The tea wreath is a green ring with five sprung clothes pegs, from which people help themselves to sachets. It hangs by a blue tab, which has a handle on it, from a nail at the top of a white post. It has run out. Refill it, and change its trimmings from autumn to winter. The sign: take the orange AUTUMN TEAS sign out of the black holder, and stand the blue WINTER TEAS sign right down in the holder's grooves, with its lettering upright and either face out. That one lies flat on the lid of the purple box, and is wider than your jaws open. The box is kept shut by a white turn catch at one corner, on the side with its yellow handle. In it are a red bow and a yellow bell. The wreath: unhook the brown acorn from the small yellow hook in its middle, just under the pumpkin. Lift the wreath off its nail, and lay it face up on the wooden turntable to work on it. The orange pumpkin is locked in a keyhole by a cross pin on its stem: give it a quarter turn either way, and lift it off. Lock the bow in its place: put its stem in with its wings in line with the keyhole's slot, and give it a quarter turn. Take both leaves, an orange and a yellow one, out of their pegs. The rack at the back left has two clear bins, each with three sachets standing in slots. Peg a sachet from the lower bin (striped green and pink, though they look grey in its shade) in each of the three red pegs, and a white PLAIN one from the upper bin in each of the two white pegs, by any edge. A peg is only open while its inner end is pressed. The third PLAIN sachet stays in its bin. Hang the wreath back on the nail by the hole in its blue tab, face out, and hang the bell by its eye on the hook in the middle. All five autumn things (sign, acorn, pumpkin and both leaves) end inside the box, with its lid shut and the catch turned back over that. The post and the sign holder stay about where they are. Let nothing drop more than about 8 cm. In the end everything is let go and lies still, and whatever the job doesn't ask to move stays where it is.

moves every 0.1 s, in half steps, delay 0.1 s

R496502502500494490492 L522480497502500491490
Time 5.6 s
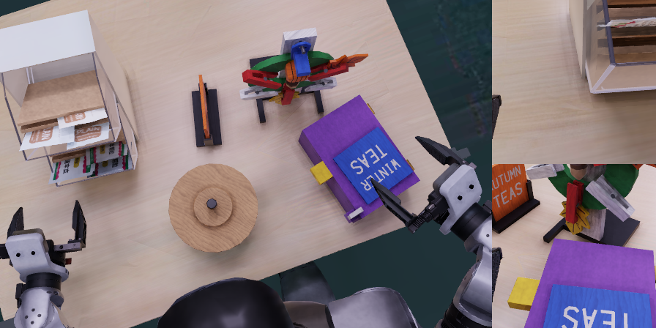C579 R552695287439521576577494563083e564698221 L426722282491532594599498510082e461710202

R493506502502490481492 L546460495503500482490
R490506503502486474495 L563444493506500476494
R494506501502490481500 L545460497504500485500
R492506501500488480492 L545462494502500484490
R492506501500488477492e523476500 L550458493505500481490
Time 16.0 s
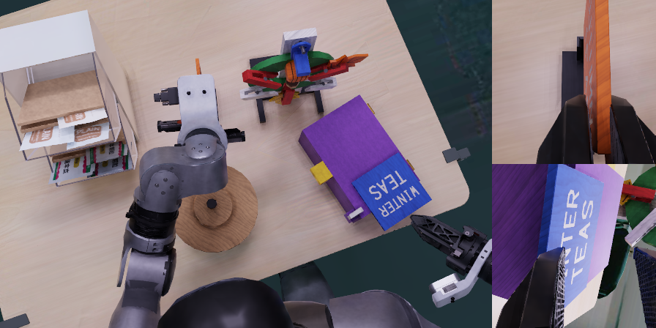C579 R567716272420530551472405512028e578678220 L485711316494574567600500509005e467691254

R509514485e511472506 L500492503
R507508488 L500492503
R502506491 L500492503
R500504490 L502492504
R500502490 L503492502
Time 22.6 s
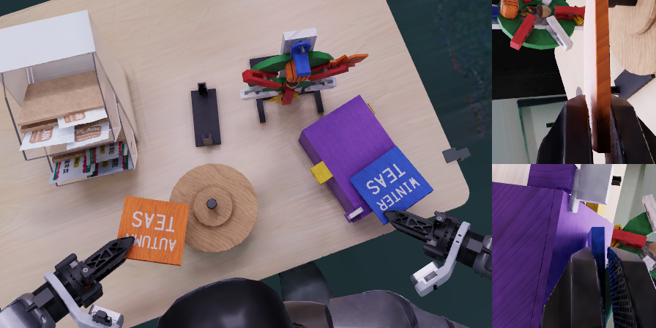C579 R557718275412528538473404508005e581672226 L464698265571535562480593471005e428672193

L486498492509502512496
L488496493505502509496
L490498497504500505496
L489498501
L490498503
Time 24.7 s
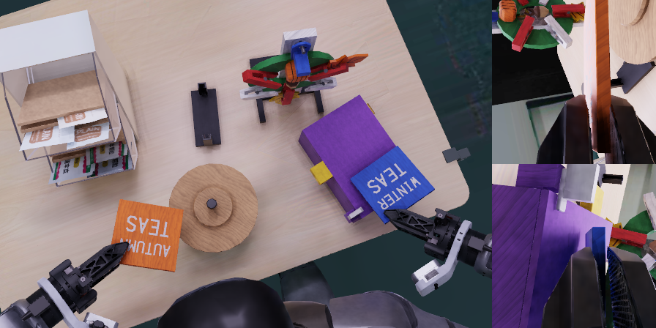C579 R556714275413529539474404513005e581670226 L463698263570536562473593476005e429673191

R452450539493508532497
R451454538490510535497
R447454542488512536497
R452458539490510533497
R451458541487512533497
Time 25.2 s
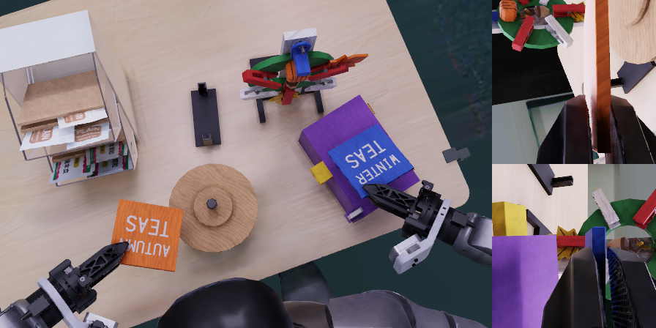C579 R545706283411514543495403522005e582669230 L463698263570536562473593476005e429673191

R444456543485514536497
R457464533488510529497
R456468531484510528497
R452468533478512529497
R438468535470512532497
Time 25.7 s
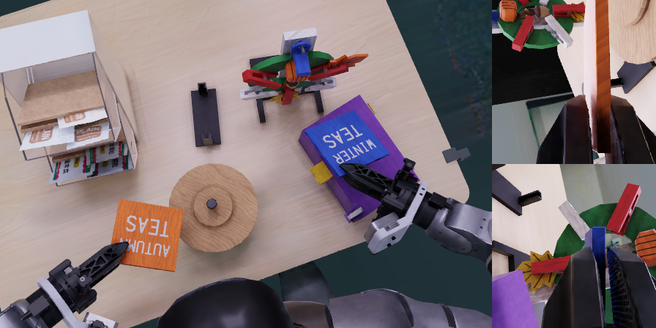C579 R535701289412504548514407533005e583667235 L463698263570536562473593476005e429673191

R436470534467514533497
R437478530462514529497
R438484525459512527497
R437488522458512525497
R437490520456510524497e494520528
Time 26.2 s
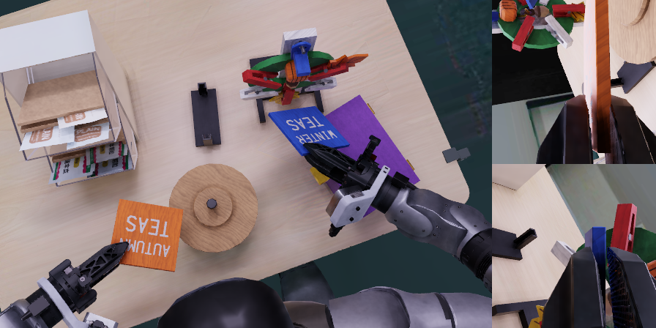C579 R521698294416500554534422553005e582666243 L463698263570536562473593476005e429673191

R438494518454510523497
R438494518454510523497
R442496516454510520497
R445500516455512519497
R449502517459514514497
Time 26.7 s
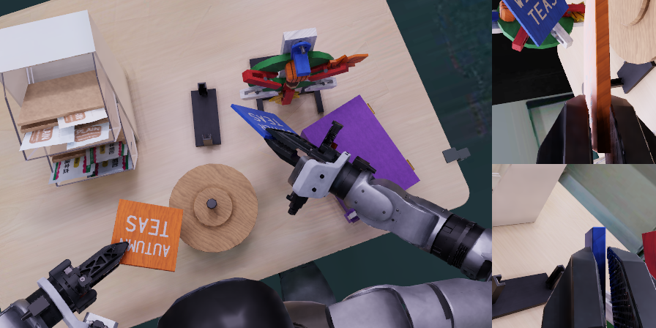C579 R508696298420505559549449571005e579672250 L463698263570536562473593476005e429673191

R451504518460516512497
R458508518461520508497
R463510519462522503497
R467512520463524499497
R470512522467526497497
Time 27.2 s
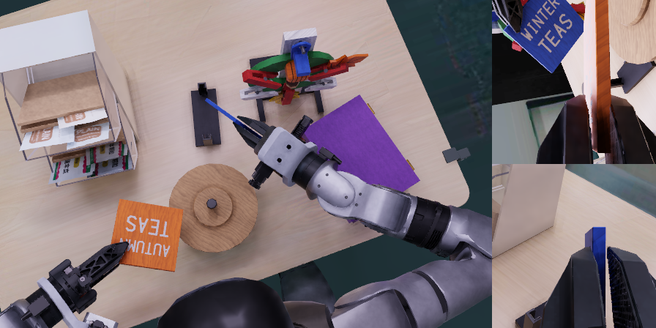C579 R497696301428517567562474574005e573680259 L463698263570536562473593476005e429673191

R477516523466528494497
R483518525469530491497
R488518529469532488497
R488516531470532487497
R490516533470534487497
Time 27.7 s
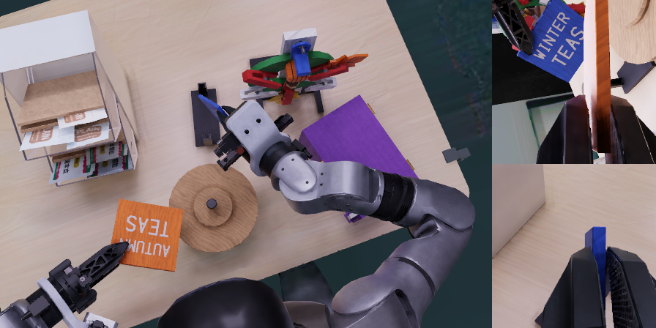C579 R491699305444537574576489564005e561685270 L463698263570536562473593476005e429673191

R491516531470534487497
R490514530471534488497
R490510533473534486497e428498531
R489508534471534488497e426496527
R489506534471534488496
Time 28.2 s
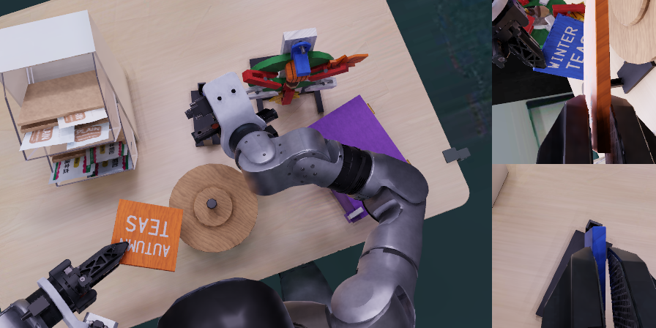C579 R487703311467560573589494546005e547685278 L463698263570536562473593476005e429673191

R491500538474534488496
R488500536474534488496
R487500533475532490496
R493496532479530491496
R496492528486524492496
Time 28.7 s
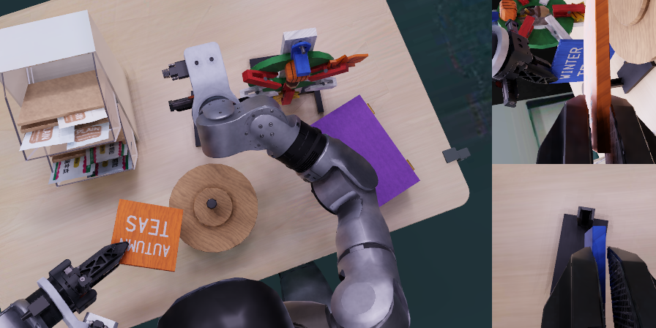C579 R484707317490578562597493524005e532684281 L463698263570536562473593476005e429673191

R491490521492514497496
R489488517498508499496e466488499
R485484516501506498496e465492496
R484480518
R494480524504506498496
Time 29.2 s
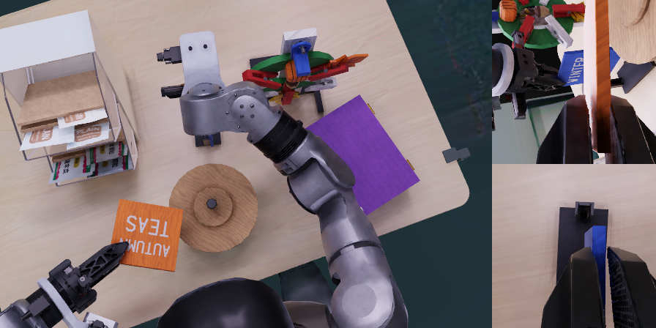C579 R482710319498584554599492515005e524682281 L463698263570536562473593476005e429673191

R488480519504504498496
R485478513
R487476510507500500496e481492498
R488474509509498502496e485496496
R488470509509498502496
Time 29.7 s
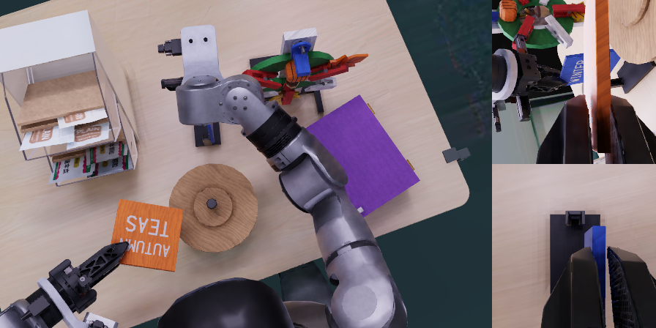C579 R482711321502586552599491512005e522680281 L463698263570536562473593476005e429673191

R493472510510498500496
R490474507510496500496
R490474507510496500496
R490472507509496502496
R490474507507496500496
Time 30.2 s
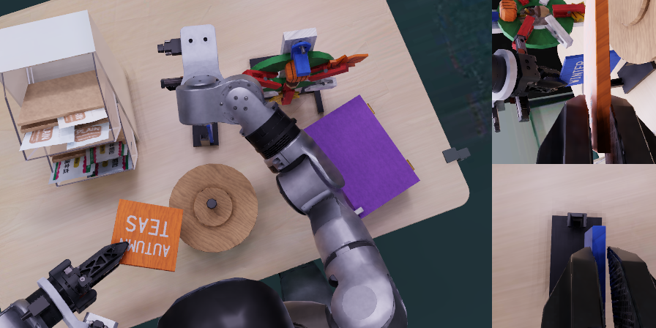C579 R482711321501585552599491512005e521681280 L463698263570536562473593476005e429673191

R490474507507498500496
R491474508508498499496
R490470507510498500496
R487470507509498502496
R487470507509496502496
R487470507509496502496
R487470507509496502496
R488470509510498500496
R488470509510498500496
R488470509509498502496
R487470507509498502496
R487470507509498502496
R487470507509498502496
R487470507509496502496
R487470507509496502496
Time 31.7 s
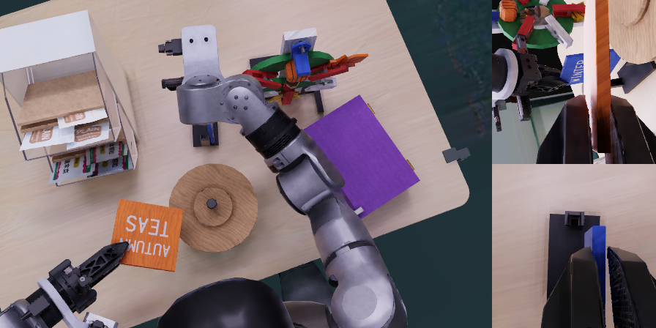C579 R482711321502586552599491512005e521681280 L463698263570536562473593476005e429673191

R489476504507496500496
R492480504507498500496
R491480505507498500496
R490470507507498500496
R488464509507498500496
R485468509504502501496
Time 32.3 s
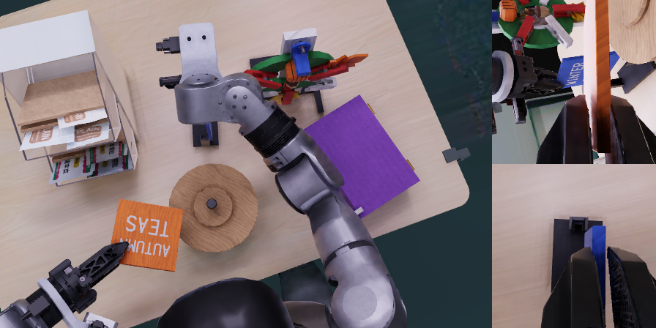C579 R482709322501585553599491512005e521680281 L463698263570536562473593476005e429673191

R483476509503504500496
R483482509503508500496
R484484511504508501496
R488484509506504499496
R492482507
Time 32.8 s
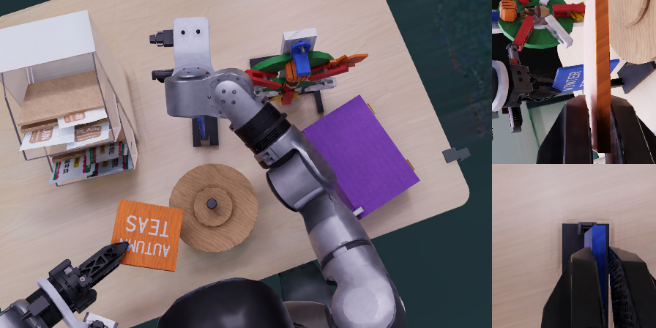C579 R480708323504586551599491507005e518677281 L463698263570536562473593476005e429673191

R494480505506498499496
R494480505507498500496
R494480505507498500496
R492480507507498500496
R494482505506498499496
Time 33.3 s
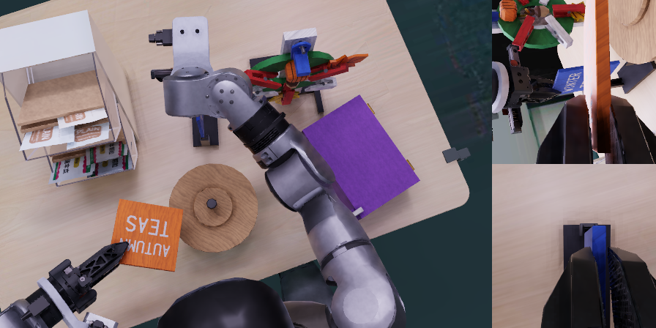C579 R479708323504586552599491507005e518676281 L463698263570536562473593476005e429673191

R494482505
R494480505506498499496
R491480505507498500496
R491480505507498500496
R491480505507498500496
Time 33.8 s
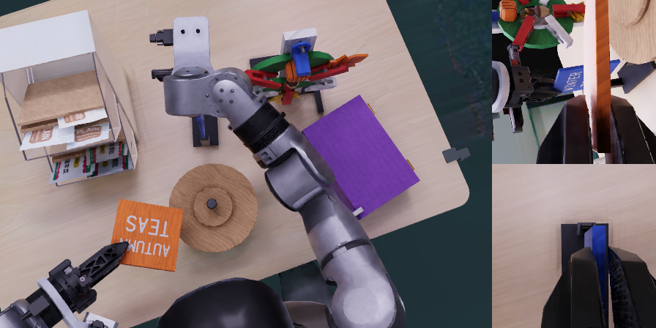C579 R480708323505586551599491506005e517676281 L463698263570536562474593476005e429673191

R492480504507498500496
R492480504507496500496
R492480504507496500496
R494482505506498499496
R494482505506498499496
R495484504506498499496
R492480504507498500496
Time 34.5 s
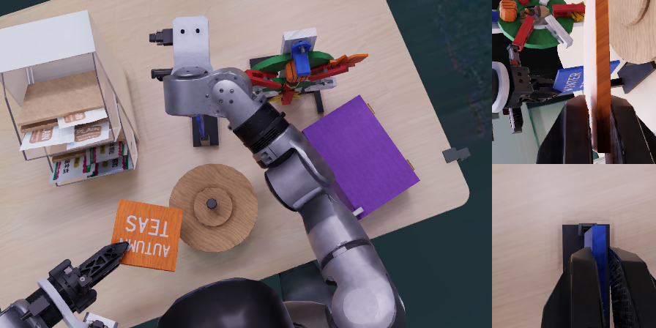C579 R480708323504586551599491506005e517676281 L463698263570536562473593476005e429673191

R492480504507498500496
R494482505506498499496
R494484505506498499496
R495484504506498499496
R492480504507498500496
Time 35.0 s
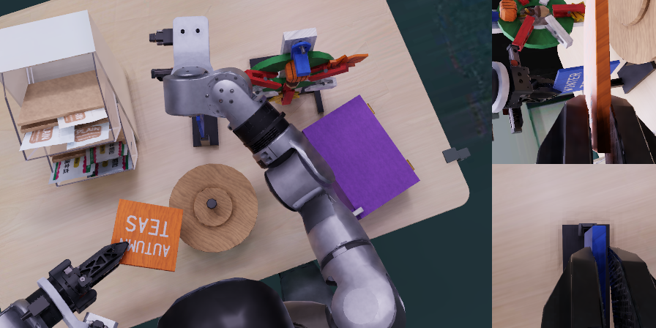C579 R480708323504586551599491506005e517676281 L463698263570536562474593476005e429673191

R492480504507496500496
R492482504506498499496
R494484505506498499496
R496484505506498499496
R494482505507498500496
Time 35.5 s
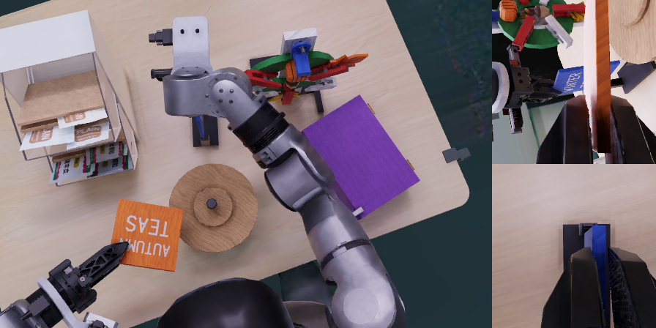C579 R479708323504586551599491506005e517676281 L463698263570536562474593476005e429673191

R494480505507498500496
R494482505506498499496
R495484504506498499496
R496484505506498499496
R494480505507498500496
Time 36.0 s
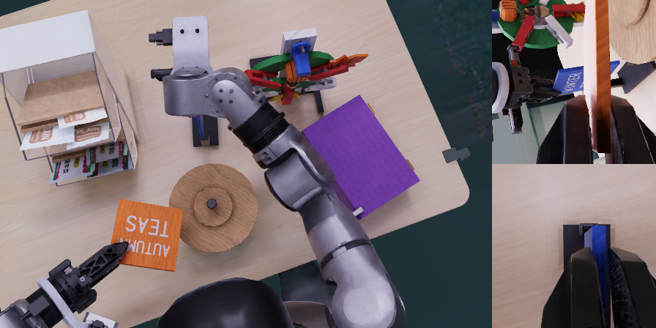C579 R479708323504586551599491506005e517676281 L463698263570536562474593476005e429673191

R494482505506498499496
R494482505506498499496
R495484504506498499496
R494480505507498500496
R494480505507496500496
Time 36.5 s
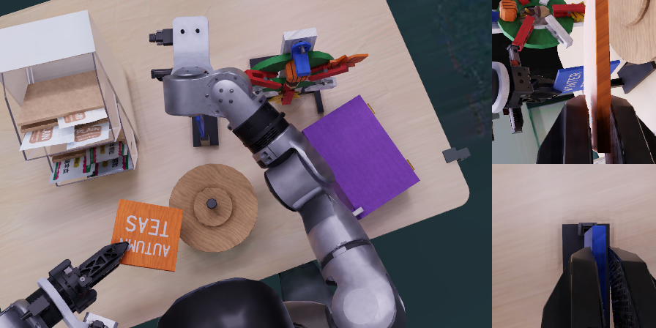C579 R479708323504586551599491506005e517676281 L463698263570536562474593476005e429673191

R494482505507498500496
R494482505506498499496e490498497
R496484505506498499496
R496486505
R500484507506498499496
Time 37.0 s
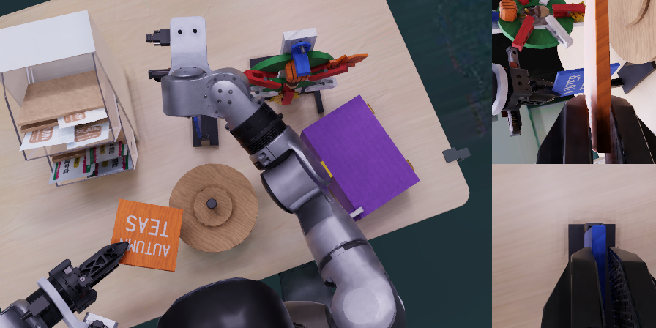C579 R479708323503586551599492507005e516676280 L463698263570536562474593476005e429673191

R496484505506498499496
R496484505506498499496
R496484505506498499496
R496484505508498499496
R496486505511498499496
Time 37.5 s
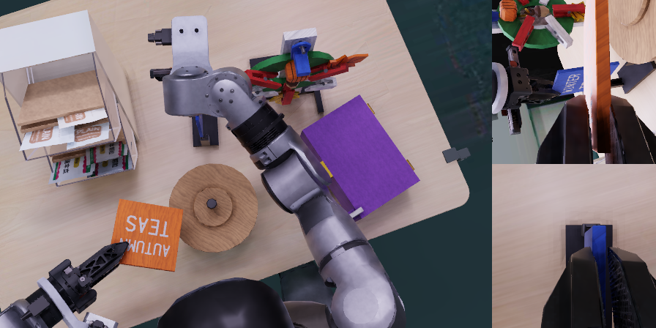C579 R479708323503586551599492507005e517677280 L463698263570536562474593476005e429673191

R496486505513498500496
R496484505513498500496
R494482505510498500496
R494482505508498499496
R494484505507498498496
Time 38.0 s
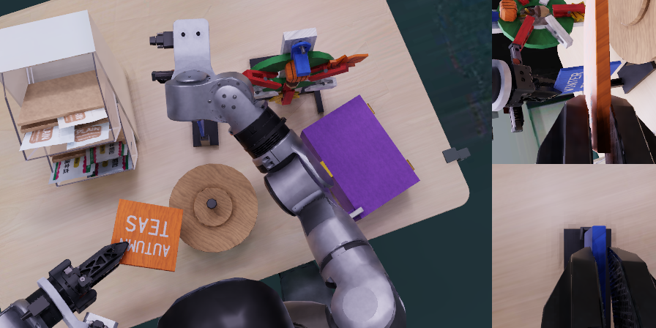C579 R480708323503584554599492507005e517679280 L463698263570536562474593476005e429673191

R494484505507498498496
R495486504506498499496
R492486504507498500496
R492488504507498500496
R492492504507498500496
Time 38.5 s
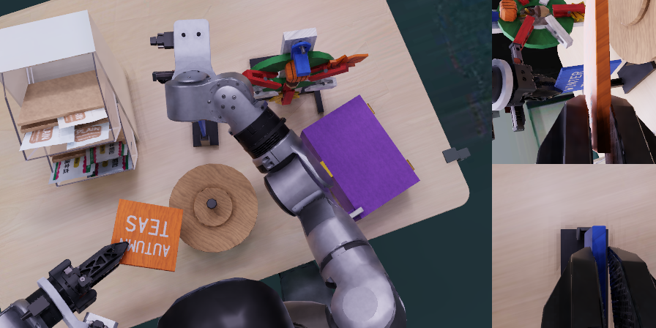C579 R480709323504584554599491507005e517679280 L463698263570536562474593476005e429673191

R492494504506498499496
R492492504506498499496
R495494504506498499496
R495496504506498499496
R495496504506498499496
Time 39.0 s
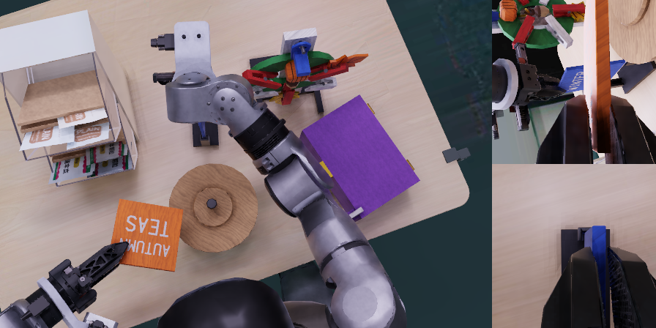C579 R480711323504584554599491506005e518680279 L463698263570536562474593476005e429673191

R494494505507498500496
R492496504507498500496
R492496504507498500496
R492494504507498498496
R492496504506498499496
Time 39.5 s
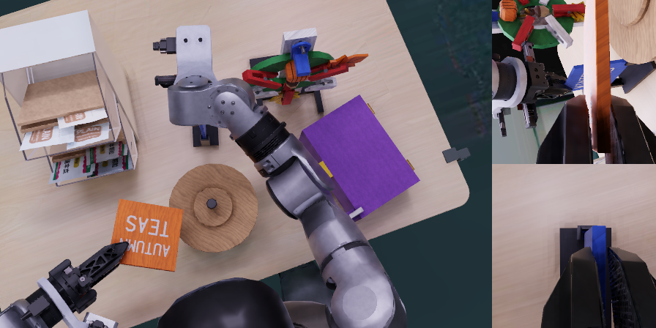C579 R480713323504584554599491506005e518681279 L463698263570536562474593476005e429673191

R492498504506498499496
R494500505506498499496
R494500505506498499496
R495500504506498499496
R495500504506498499496
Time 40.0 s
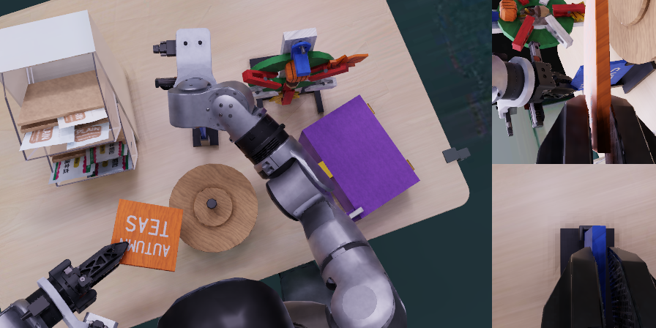C579 R480716323504584554599491506005e518682279 L463698263570536562474593476005e429673191

R494498505506498499496
R492496504506498499496
R492498504506498499496
R492500504506498499496
R494500505506498499496
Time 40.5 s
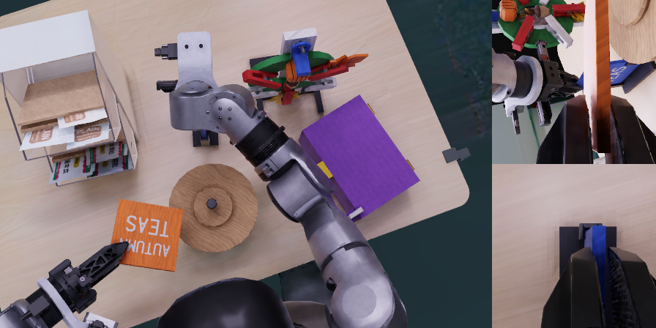C579 R480718323504584554599492506005e518683278 L463698263570536562474593476005e429673191

R494496505506498499496
R494490505506498499496
R495490504506498499496
R500500500500500500496
hold
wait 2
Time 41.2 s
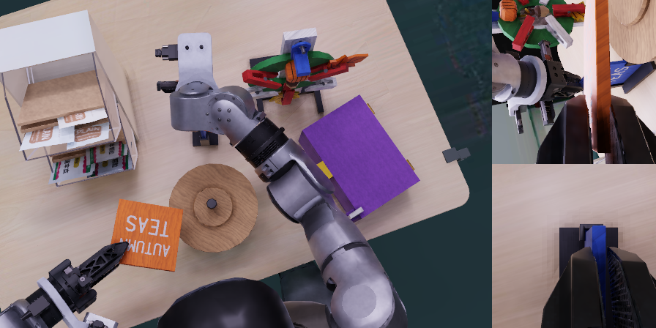C579 R480719323504584555600492506005e518683278 L463698263570536562473593476005e429673191

hold
R500498500501500498518
R500498500501500498518
R499496502501498498514
R494488505
R495488506
